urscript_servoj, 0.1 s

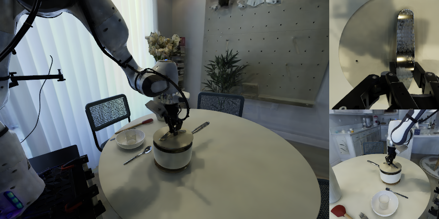R joints -8 26 4 -120 -3 153 1, 609 -45 175, 11 0 -99, 6 100 0, 27. Camera 188 -584 584, 52 76 -39, 82 -57 -2
servoj([-0.1472, 0.4522, 0.0699, -2.1030, -0.0531, 2.6680, 0.0146])
rq_move(173)

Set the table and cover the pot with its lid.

servoj([-0.1455, 0.4621, 0.0691, -2.1052, -0.0553, 2.6780, 0.0168])
rq_move(255)
